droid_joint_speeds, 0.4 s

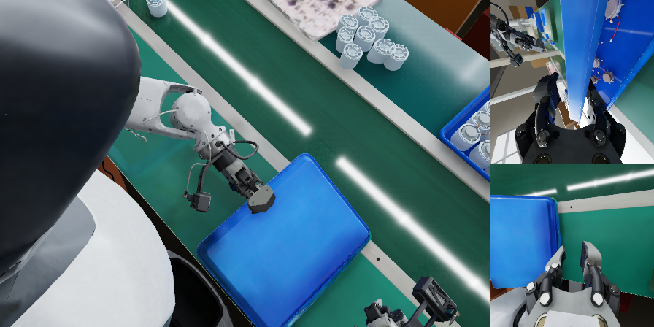R joints -124 -24 112 -122 -9 19 44, 351 -350 154, 50 23 -83, 0 -96 -26, 29. L joints 53 -55 -28 -92 155 -5 41, 328 -35 137, -1 -90 -43, 0 43 -90, 47. Camera 141 -187 967, 25 27 -93, 73 -68 0

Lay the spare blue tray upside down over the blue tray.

[0.00, 0.00, 0.00, 0.00, 0.00, 0.00, 0.00, 0.75, -0.08, -0.04, 0.13, 0.03, 0.16, -0.26, -0.07, 0.51]
